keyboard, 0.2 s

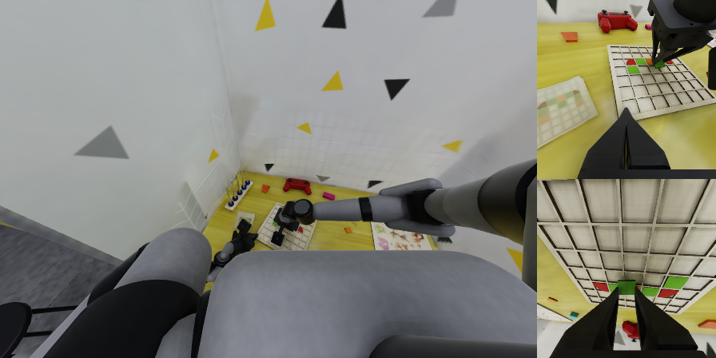R 96 633 320, 22 96 14, -86 13 50, 23. L -54 643 276, 64 49 59, 73 -14 -67, 0. Base. Camera 664, 0 72 69, 100 0 0

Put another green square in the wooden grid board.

R> a3 f2 s1 x6
